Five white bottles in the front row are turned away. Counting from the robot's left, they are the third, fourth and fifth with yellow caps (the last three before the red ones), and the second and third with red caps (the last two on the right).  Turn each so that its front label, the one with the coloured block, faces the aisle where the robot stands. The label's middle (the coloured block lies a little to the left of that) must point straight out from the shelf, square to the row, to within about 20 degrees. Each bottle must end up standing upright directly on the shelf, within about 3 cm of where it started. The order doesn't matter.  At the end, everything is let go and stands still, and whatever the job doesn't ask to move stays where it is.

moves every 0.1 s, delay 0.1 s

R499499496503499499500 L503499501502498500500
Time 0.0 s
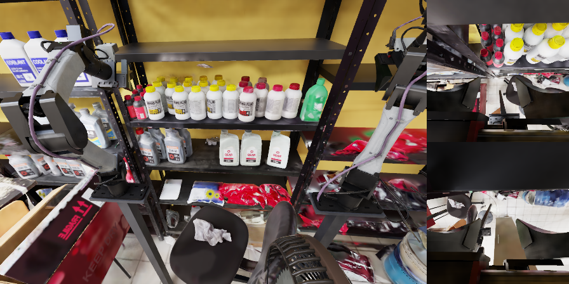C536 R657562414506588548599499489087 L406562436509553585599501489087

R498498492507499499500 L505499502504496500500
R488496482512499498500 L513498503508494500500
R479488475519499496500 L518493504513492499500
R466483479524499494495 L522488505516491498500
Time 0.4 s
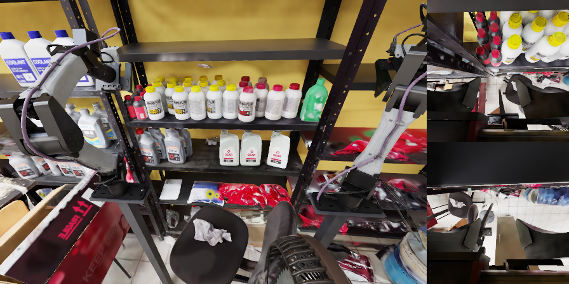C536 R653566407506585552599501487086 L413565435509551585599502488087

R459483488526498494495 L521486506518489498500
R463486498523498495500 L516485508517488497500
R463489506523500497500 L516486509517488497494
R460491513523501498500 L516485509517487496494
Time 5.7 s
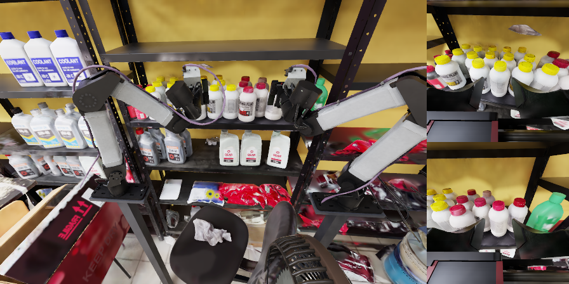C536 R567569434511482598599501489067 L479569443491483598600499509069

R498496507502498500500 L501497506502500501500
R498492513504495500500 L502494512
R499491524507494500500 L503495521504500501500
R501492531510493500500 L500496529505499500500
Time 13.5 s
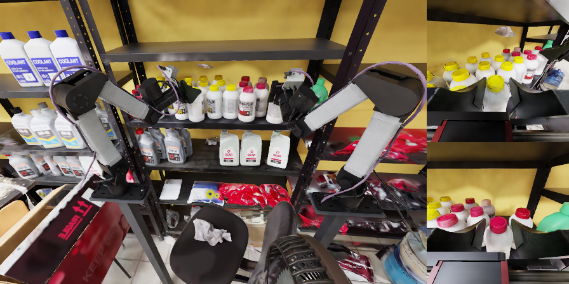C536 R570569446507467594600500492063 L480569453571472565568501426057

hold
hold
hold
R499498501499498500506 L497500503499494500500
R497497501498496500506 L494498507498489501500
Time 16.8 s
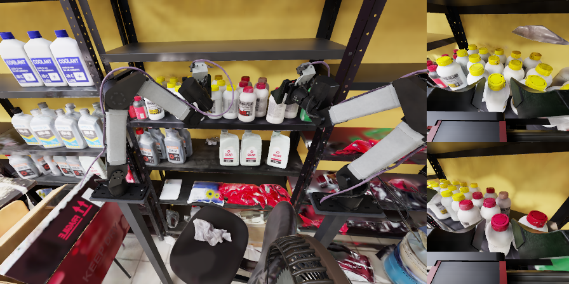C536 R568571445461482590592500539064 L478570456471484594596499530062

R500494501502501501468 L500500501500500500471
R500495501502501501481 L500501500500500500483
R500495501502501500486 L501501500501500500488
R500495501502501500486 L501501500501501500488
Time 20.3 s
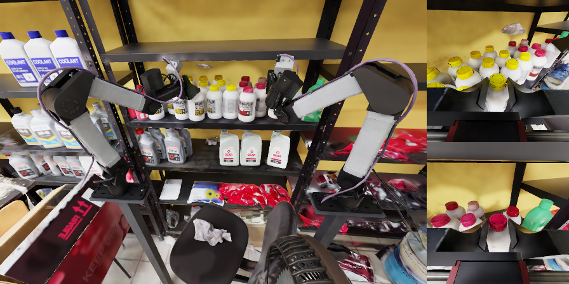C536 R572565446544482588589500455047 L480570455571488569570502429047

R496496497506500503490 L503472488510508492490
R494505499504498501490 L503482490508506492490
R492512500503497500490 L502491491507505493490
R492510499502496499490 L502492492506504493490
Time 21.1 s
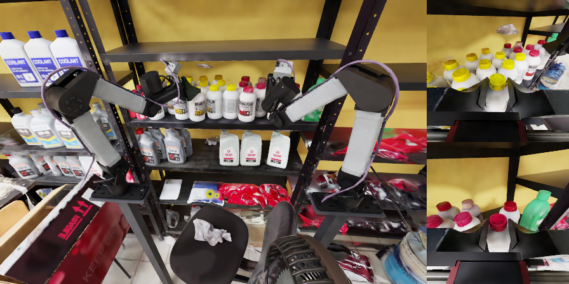C536 R572570446549483585587503451047 L481569454573482566568503426047

R492510499501495496490 L502513494499503499490
R492500498501495497490 L502507493498503500490
R492494498501494496490 L501501493497503501490
R492494499501494496517 L501502494497503501514
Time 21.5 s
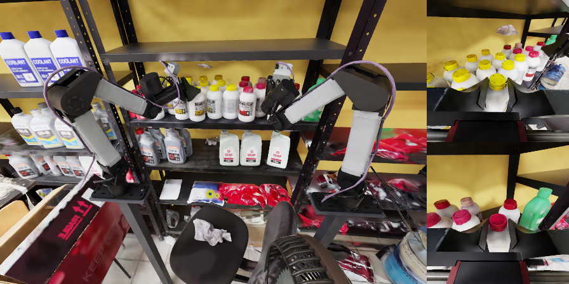C536 R572571446549482585587503451048 L481569454573481566568503426047

R492495499501494496517 L501502494497503501512
R492495499500494496514 L501502493497503501509
R492498499499495495500 L501498493
R492501499498495495500 L500498493
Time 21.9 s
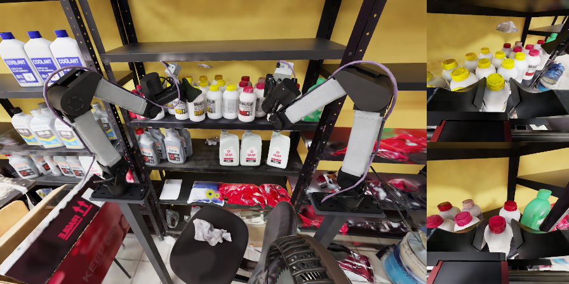C536 R572569446549481585587506451063 L481571454573482566567502426058

R492502500498496494500 L501498494
R493503500498496494500 L501497495
R495505500497497495500 L501497496
R498506500497499496500 L501497497
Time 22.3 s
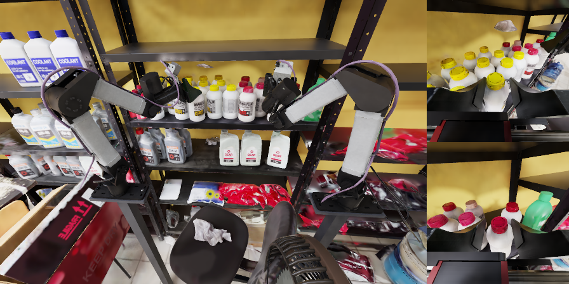C536 R570568446545479587589505455063 L481571453574484565566501425058

R500506499497500497500 L500498498
R501506499498500498500 L500498499
R501505499
R501504499
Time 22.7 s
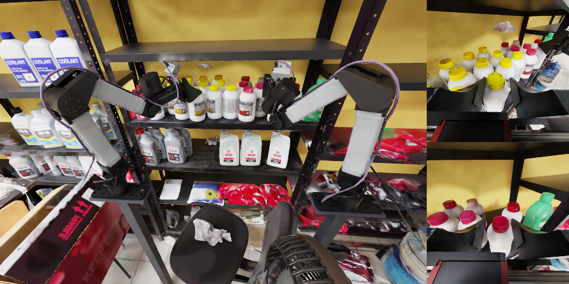C536 R570569446544480588589501455063 L481570453575484564565501424058

hold
hold
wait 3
R499498501500496500506 L497496504501494499500
R498497503500491499506 L494493509501488498500
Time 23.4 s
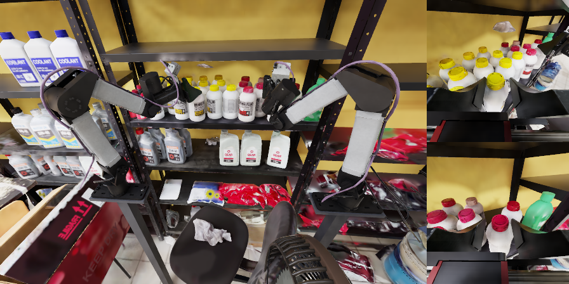C536 R570570446543480588590500456065 L481570453575484564565501424058

R497496504500485500500 L491492512502480498504
R497498506500480501500 L490491513502473497500
R496502507500477500500 L490491511503469497511
R496505507499476500500 L486491510504466498509
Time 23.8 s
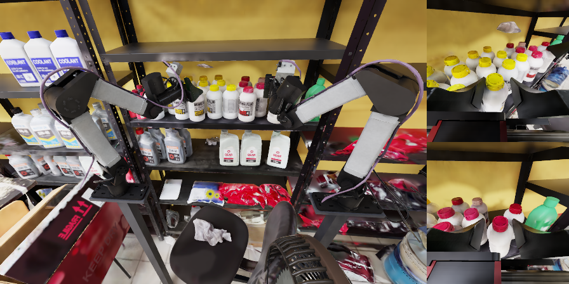C536 R570567445525479595597499474068 L482570454561484578578498438067

R493506507499475500500 L484491510504464498505
R491505505499474500500 L482491510505463498500
R491504504500474501500 L482491511505463498500
R491503503500473501500 L483491511505463498500
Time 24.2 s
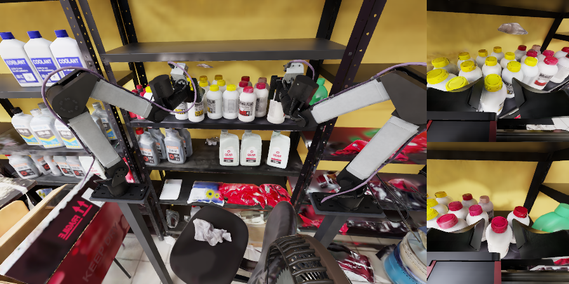C536 R570568445504480598600498495068 L481570454541482589591499458070

R491502502500473502500 L484491509504463498500
R491500501500473502500 L484491506504463497500
R491500500500473502496 L484493504503464497500
R492500499501474502500 L486495502503465497500
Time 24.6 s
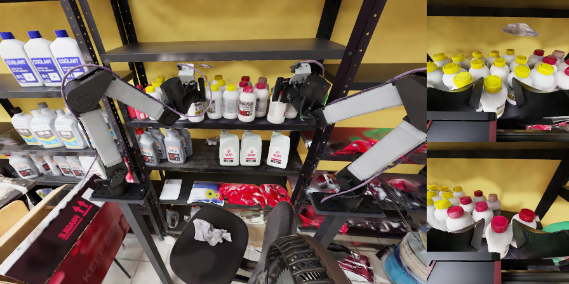C536 R570569445480481596598497520068 L481570456514479597599500486070

R496501500501479502500 L489498501502470498500
R499500500501484502500 L493501500501476499500
R499497500501490503500 L493501499500483499500
R500495500501495503500 L495502498499489500500
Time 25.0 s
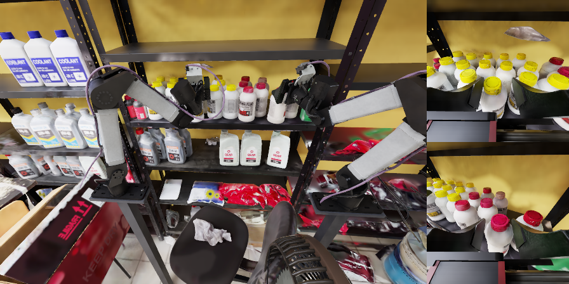C536 R570571445463482591593498537065 L480569457492476597600499508070

R501494501501498503500 L496502498499493500500
R504494502502500503500 L499504499498495501500
R505494503502501503500 L499506500497495502500
R505494503502501503500 L499507500497495502500
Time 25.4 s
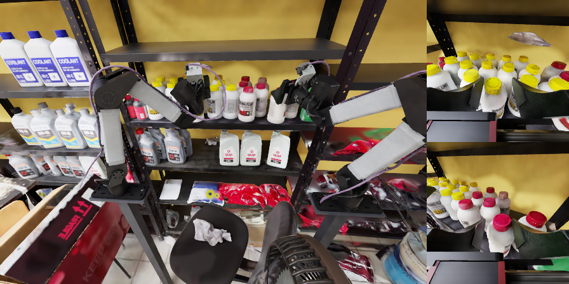C536 R569571445461482590592498540065 L479568456489475596599497511070

R505494502502501503500 L500507500497496502500
R504494502502502502500 L500508501498497503500
R503494502502502502500 L500504501
R502495502 L500501500
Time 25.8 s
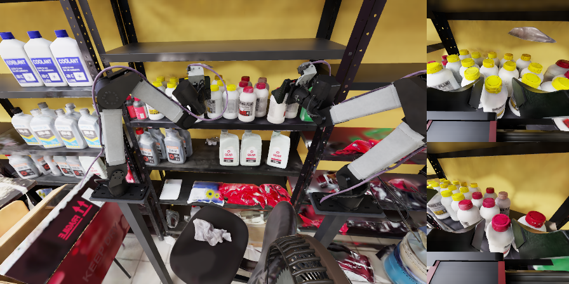C536 R569570445461481590592499540065 L479570456486477596599499515070

R502496502501501501467 L500499500500500500463
R502498502501501500467 L500498500500501499463
R501500501500501500481 L501499500500501499477
R500500501500500499486 L502500500500502500486
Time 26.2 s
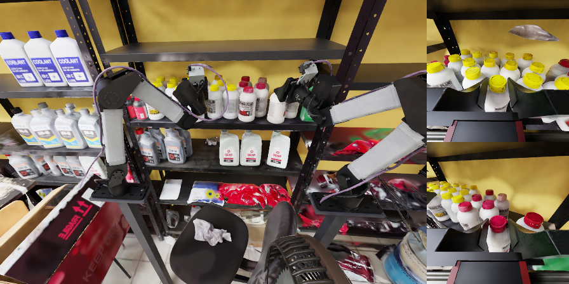C536 R570569445462480590592500539047 L478570456484477596599500516048

R500500501500500499486 L502500500500502500486
R500500501500500499486 L502500500500501500486
R500484499506501501490 L502491500503503497490
R501469497511501504490 L503483499506504495490
R502454495515500505490 L503473498507505493490
R504440493519501507490 L503463497509506491490
R505429491521501507490 L502452497510506490490
R506418489523501508490 L502441496511507489490
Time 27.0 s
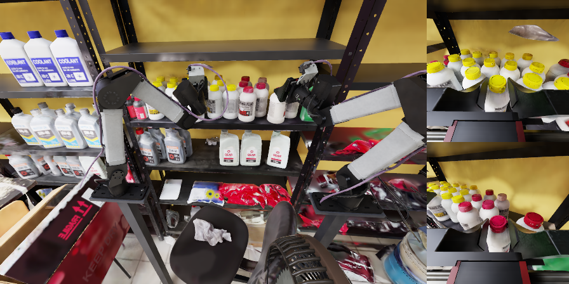C536 R570569445462480590592500539047 L479570456485477596599500516048

R506419489523501508490 L501442496512506489490
R506419489523501508490 L499443495513506488490
R505420488524501508490 L499447494513506487490
R506421488524501508490 L498451494512505488490
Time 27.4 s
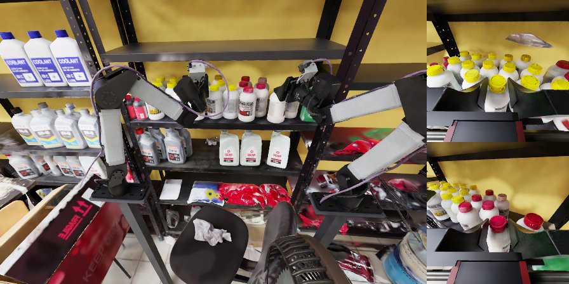C536 R570569446462481590592500539047 L479567457486478597599501515048

R506421487524501508490 L498451494512505488490
R506421488524501508490 L498450494513505488490
R505426488523501508490 L498454495512505488490
R507440491518504507490 L499463495510506490490
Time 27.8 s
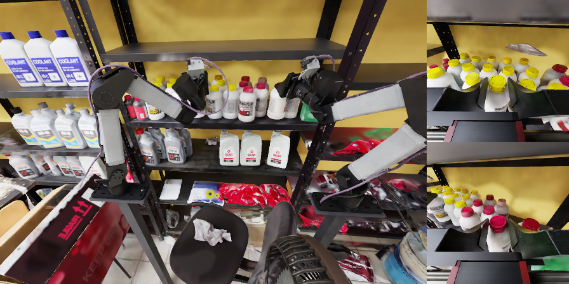C536 R570556444463469588592500539047 L479559456487473595599493511048

R508460494512508506490 L500477497507507494490
R508482499505514506490 L502490499504509497490
R506496501501518507490 L503500500502512499490
R504503501498521507490 L504507500501516501490
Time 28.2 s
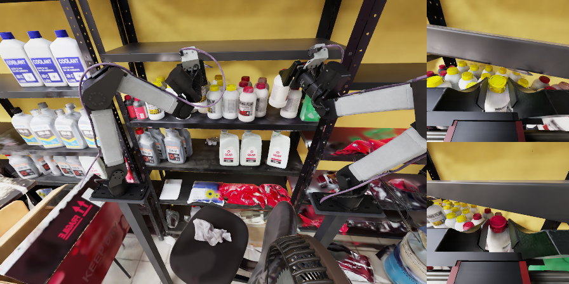C536 R571551443475464590596502527047 L480551454495468594599488502048

R506507503496524507490 L503513502501518503490
R506511505495526507490 L504515504501518503490
R505514507494527506490 L504516504501518503490
R504515506494527504490 L504516505501519503490
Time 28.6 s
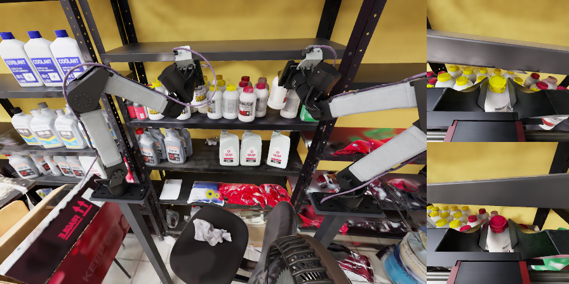C536 R571552443496468595599507507047 L480551454510466593599491486048

R503514504494526503490 L503515506501519503490
R502513502495526503490 L501511508502518502490
R499514502495525502490 L500508508502517501490
R496517501494522500490 L499507508502515500490
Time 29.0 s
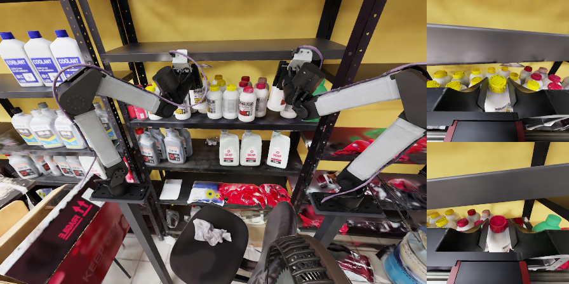C536 R571554444525473593597511477047 L482555457533467588593498464048

R493520501494519498490 L498506508502513499490
R491520502494513496490 L495506507502509498490
R489520503494508495490 L492506507502505497490
R487528504494502493490 L491515507500501498490
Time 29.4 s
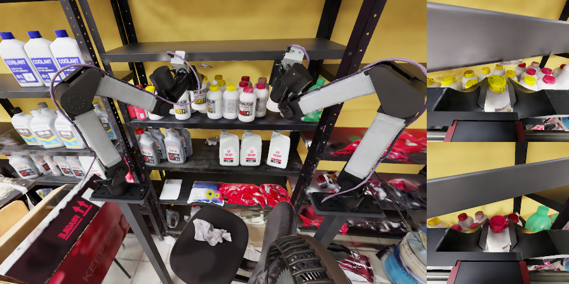C536 R572555444542477588591513460047 L483556458545468583588500453048

R485535506494499491490 L490523508498497499490
R483543508493496489490 L490531508497495499490
R481548508492495488490 L490536510496494500490
R482544507492494487490 L489531511497493499490
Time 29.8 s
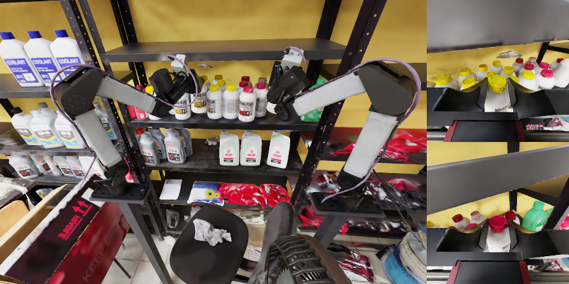C536 R573558444547478585588516455047 L484562457549472583586502450048

R482546506492493486490 L489527511498492498490
R482546506491493486490 L487522510499492497490
R482546506491492485490 L487520510500492496490
R482545506491492485490 L487523510499492497490
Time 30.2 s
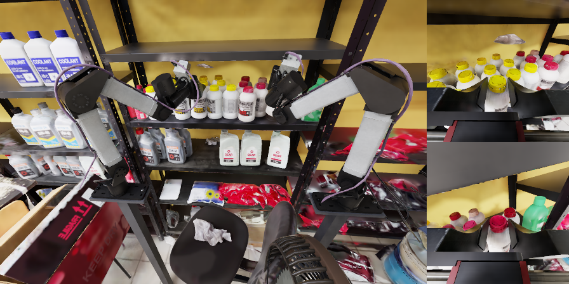C536 R573562444548479585588515454047 L484568458550476583586503450048

R482542506491492485490 L488522510499492497490
R482532506491492486490 L487511509500492496490
R482524506492492486490 L487502509500493496490
R482523505492492486517 L487502508500493496514
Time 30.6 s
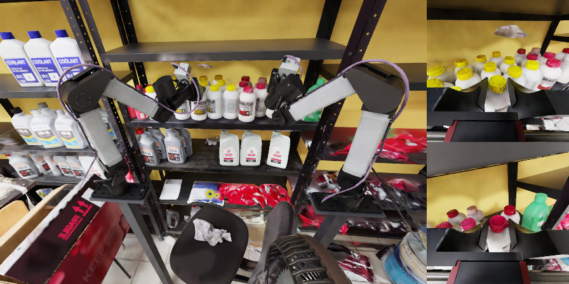C536 R573563444548479585588514454048 L484569458550476584586503450049

R482523505492492486517 L487503508500493496510
R482524505492492486513 L488503508500493496507
R482530506490493485500 L489513510497492499500
R482535507488493483500 L490524511494492501500
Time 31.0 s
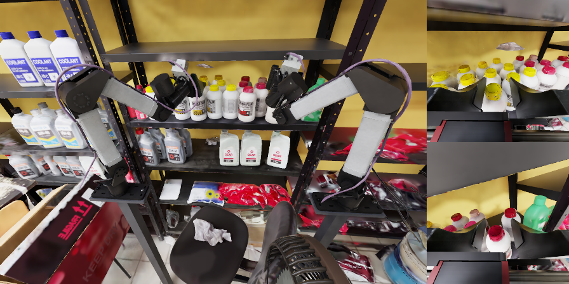C536 R572560444547477585588518456062 L484562457548467581586501449058

R484536507487494483500 L490532512492492503500
R488537507487496484500 L490534512492492504500
R491534506488498486500 L491533511492493504500
R493526505490499490500 L492530509493494504500
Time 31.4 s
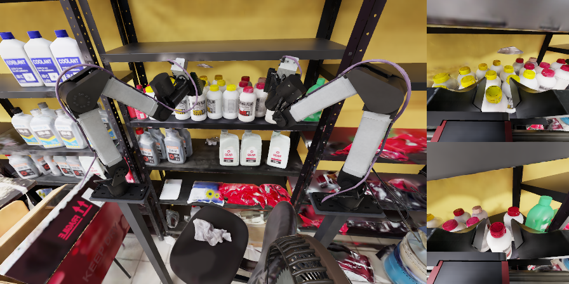C536 R569565445541477588591509460062 L484564458547469583587501451058

R497517503493500493500 L493521506495495503500
R500508501496501496500 L495512504497497502500
R501504500498501498500 L498506502
R501503500 L499504501
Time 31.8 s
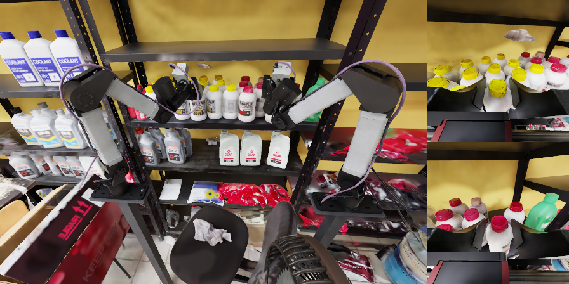C536 R568569445539480590592501461062 L481568460543473586589500455058

R501502500 L501504500
L501504500
L501503500
R502499499 L501502500
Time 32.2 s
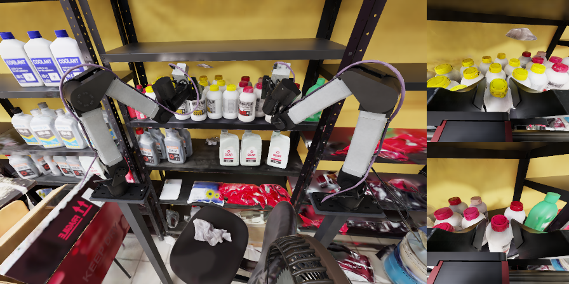C536 R568569446539480590592501461062 L481569460543474586589500455058

R502499499
R502499499
R502499499
R502499499
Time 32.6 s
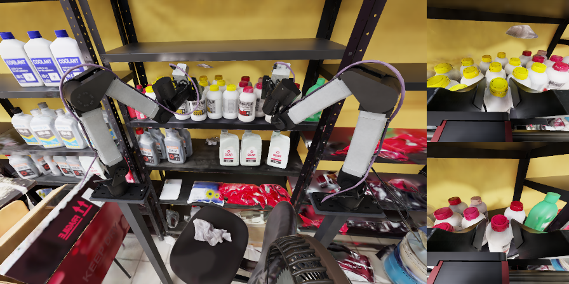C536 R568569446539480590592500461062 L481570460544475586589501455058

R502499499
R499497501500496500507 L498497498500496500506
R497495503500491500507 L495495497499493500506
R496493504501484500500 L494495495500489499511
R496488504504478502500 L493494493500485499508
R496487503505475503500 L493493494500483499505
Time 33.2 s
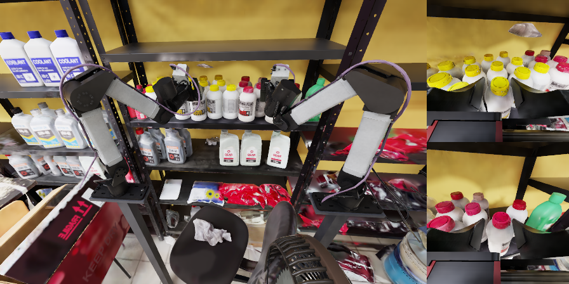C536 R567570445526480595596497473069 L480570460535476590593500463070

R494489503505473503500 L494492496501481499500
R491491502504471502500 L494491498501481499500
R490490501504470503500 L496488500502481498500
R489489499504469503500 L496482499503481497500
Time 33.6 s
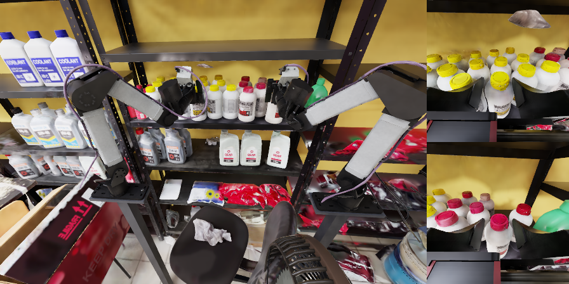C536 R568571446506479598600496493069 L479573459523479595597502477070

R488488498505469504500 L496482499503480497500
R487489496505469504500 L496483498503481497500
R487489494505469504500 L496484497503481496500
R488488493505469504500 L496486496503481496500
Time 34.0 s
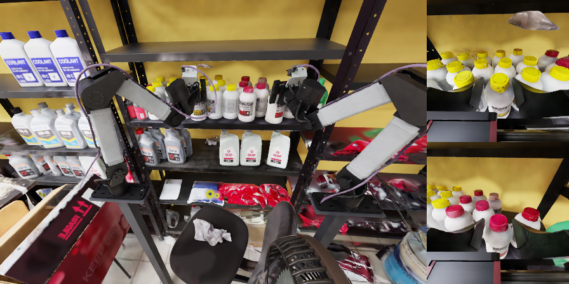C536 R568572447481478596598497519069 L479572460505479598600502495070

R490486492506470504500 L498487496503482496500
R494486493505475504500 L500488496502486497500
R496485493505480504500 L502489496502489497500
R496483493506487504500 L502488496502493497500
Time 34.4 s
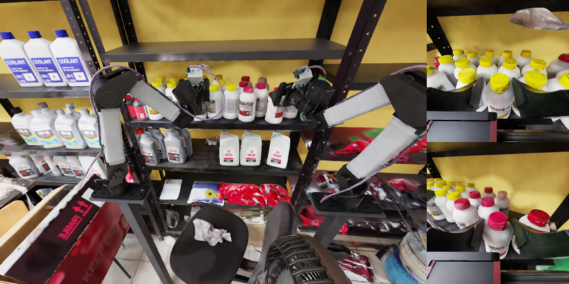C536 R568573447461479590592498540069 L478572460490478597599502511070

R497483494506491504500 L503489496502496497500
R498482495506495504500 L504490495502499498500
R500482496505497505500 L505490495502500498500
R500483496505497505500 L507491496
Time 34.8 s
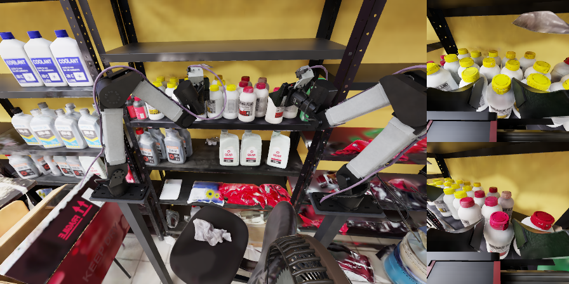C536 R567573446456479587590498544069 L477572460486478596599501515070

R501483497505498505500 L507491496
R501484497505498504500 L507492497
R502488498504500503500 L504496498
R503491499 L502498500
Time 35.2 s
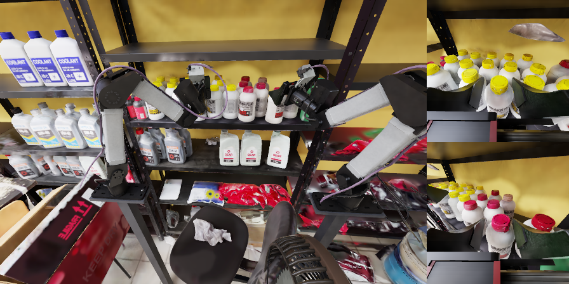C536 R567570445454474585588500547069 L479570459486477596599499514070

R503494500
R503497500501501500463 L501500500500500500463
R502498500500501500463 L500500500500500500463
R501499500500501500478 L500501500500500500477
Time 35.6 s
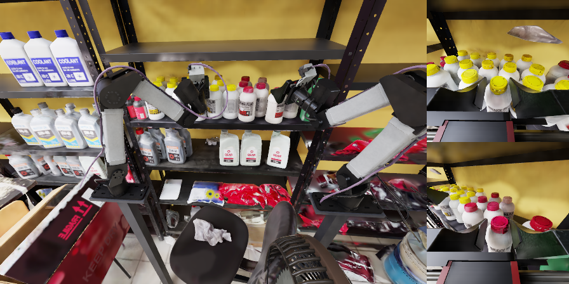C536 R567569445455473585588500547047 L479569459486477596599499514047

R500499500500500499486 L500501500500500500487
R500499500500501499486 L500501500500500500487
R500499500500501499486 L500501500500500500487
R501484498505501501490 L500492500503501498490
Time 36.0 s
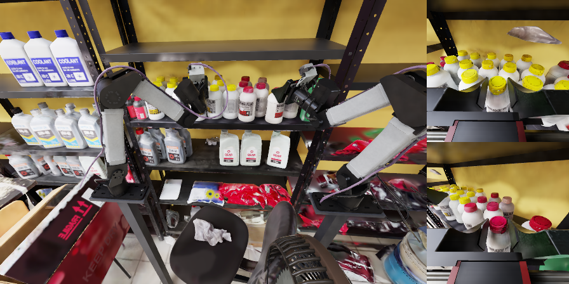C536 R567569445455473585588500547047 L479569459486477596599499514047

R503469496511501503490 L501484499505503495490
R504455493515501505490 L501474498507503493490
R504441491519501506490 L501464497509504491490
R506430489521501507490 L500452496510505490490
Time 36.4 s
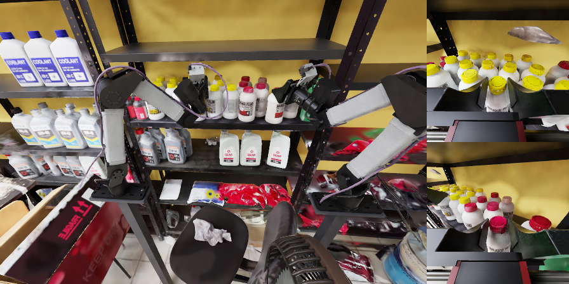C536 R567569445455474585588500547047 L479569459486476596599499514047

R507418488524502508490 L500441495511505489490
R507419489524502508490 L499442495511505488490
R506422490524501507490 L498443494512505488490
R506427492523502507490 L496446493512505488490
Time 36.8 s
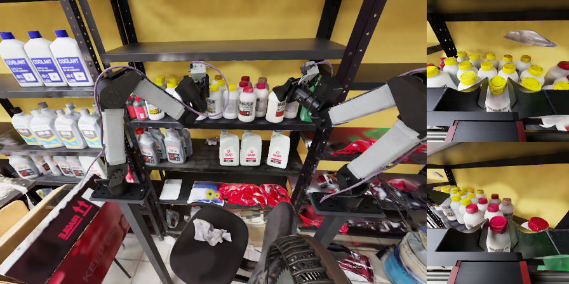C536 R568566444455472585588500547047 L480568460486477596599500514047

R507431493521505508490 L496446493512507488490
R508432494520508508490 L497444493512508487490
R511433495519515510490 L498444493512512487490
R511433495519520511490 L499448494512515488490
